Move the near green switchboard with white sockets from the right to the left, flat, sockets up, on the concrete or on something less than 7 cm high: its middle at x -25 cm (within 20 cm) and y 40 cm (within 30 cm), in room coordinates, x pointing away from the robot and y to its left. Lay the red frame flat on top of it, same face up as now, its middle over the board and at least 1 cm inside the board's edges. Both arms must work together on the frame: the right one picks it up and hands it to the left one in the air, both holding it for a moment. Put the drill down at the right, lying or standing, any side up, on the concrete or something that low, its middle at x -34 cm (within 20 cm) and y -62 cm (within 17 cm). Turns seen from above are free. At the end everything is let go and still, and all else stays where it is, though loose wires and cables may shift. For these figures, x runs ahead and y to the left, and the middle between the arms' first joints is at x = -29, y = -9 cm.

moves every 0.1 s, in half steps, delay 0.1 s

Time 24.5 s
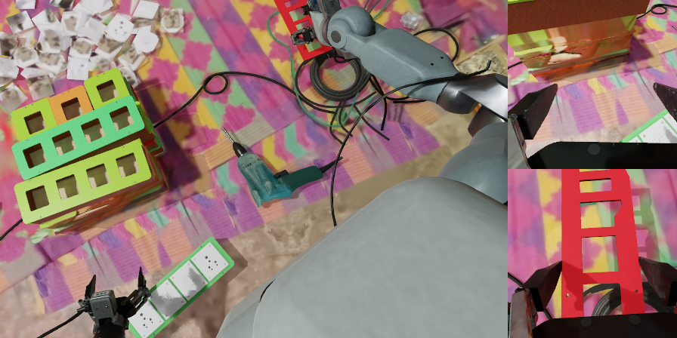C578 R537778405478586546590500544087e614683311 L424751248490562578599501513101e479663124

R464462375499450502490 L570502514491544499500
R470474376500450500490e560410522 L567502517490542501500
R469480374500450500490e547410527 L569500523490542501500
R474488377499450497490 L573500528492544502500
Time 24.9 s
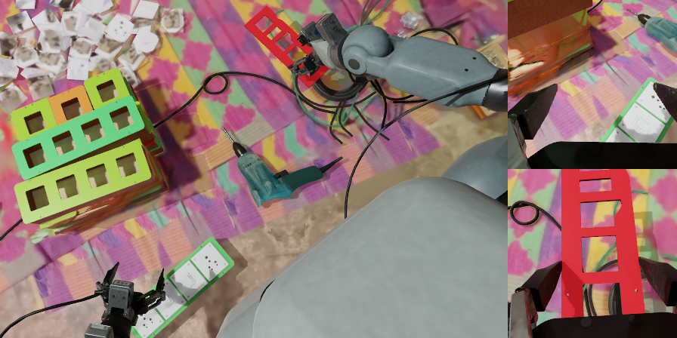C578 R531771382463586535569500572087e628668311 L438752250513568572598500482101e464659125

R469492374498450499490 L573502530491544503500
R473496376499450502490 L579506539491544503500
R473496378499450502490 L583506548492544505500
R476500378498450499490 L589510557494544506500
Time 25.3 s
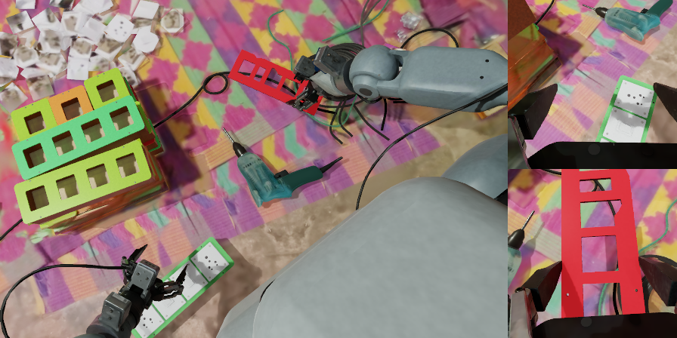C578 R525769354453586518535499594087e633658314 L455754257534574558586500449101e447663134

R473498378498452499490 L594512568494544506500
R472498380499452502490 L596514576495542504500
R472498380499452502490 L593514585497538505500
R474498381500452500490 L590520586497536505500
